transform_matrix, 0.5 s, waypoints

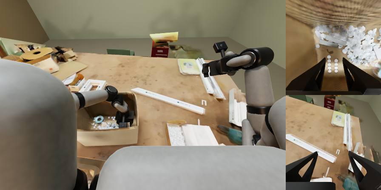R 553 -309 345, 75 -13 -65, 2 -98 21, 89. L 396 161 46, -20 1 -98, -3 100 2, 49. Base. Camera 62 58 659, 70 0 -72, 0 -100 0
right matrix: 0.661 0.017 0.751 0.553 0.168 -0.978 -0.126 -0.309 0.732 0.209 -0.649 0.345; gripper: 0.089
left matrix: -0.979 -0.034 -0.203 0.396 -0.036 0.999 0.008 0.161 0.202 0.015 -0.979 0.046; gripper: 0.049
base: 0.000 0.000 0.000

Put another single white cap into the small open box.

right matrix: 0.657 0.019 0.754 0.553 0.162 -0.980 -0.117 -0.309 0.737 0.199 -0.646 0.345
left matrix: -0.979 -0.034 -0.202 0.396 -0.037 0.999 0.011 0.159 0.202 0.018 -0.979 0.034; gripper: 0.050
base: 0.000 0.000 -0.001
